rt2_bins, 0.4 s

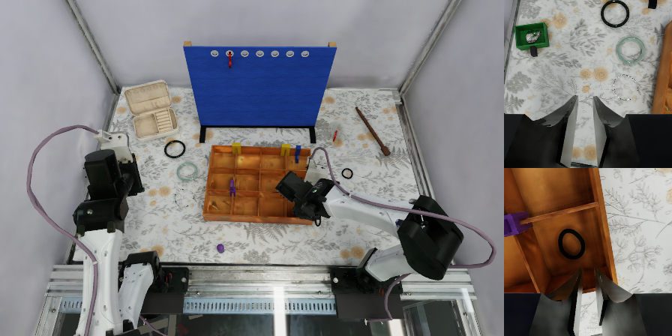R 201 -141 57, 47 -14 -87, -25 -97 2, 14. L 228 342 227, 80 12 -59, 14 -99 -1, 18. Camera -176 25 981, 50 0 -87, 0 -100 0

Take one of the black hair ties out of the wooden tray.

0 131 128 121 129 127 128 220 128 128 128 128 128 128 203
